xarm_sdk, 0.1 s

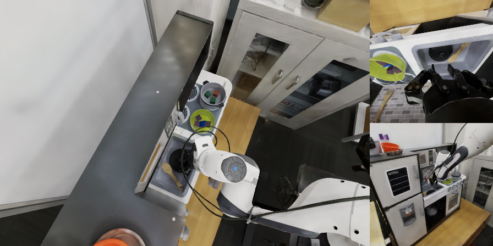R 773 -64 48, 41 -7 -91, 18 98 1, 46. Camera 744 28 841, 11 -28 -95, -93 -36 0
arm.set_servo_cartesian([772.6, -64.2, 48.4, 179.5, 24.8, 169.5])
arm.set_gripper_position(440)

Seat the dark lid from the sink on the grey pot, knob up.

arm.set_servo_cartesian([774.0, -54.8, 44.2, 179.9, 25.0, 169.3])
arm.set_gripper_position(447)
